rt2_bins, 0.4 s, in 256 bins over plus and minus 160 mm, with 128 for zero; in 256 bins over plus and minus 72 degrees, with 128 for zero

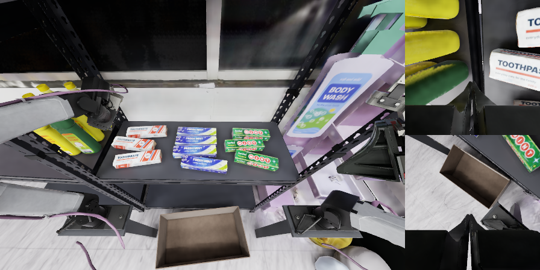R 54 -290 291, 36 63 -69, 60 -72 -34, 0. L 322 447 135, 53 38 -76, -5 -88 -48, 0. Camera -80 11 568, 63 2 -77, 1 -100 -2

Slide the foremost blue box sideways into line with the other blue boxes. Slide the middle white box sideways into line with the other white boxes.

0 180 189 68 101 149 103 255 133 143 105 137 136 130 255
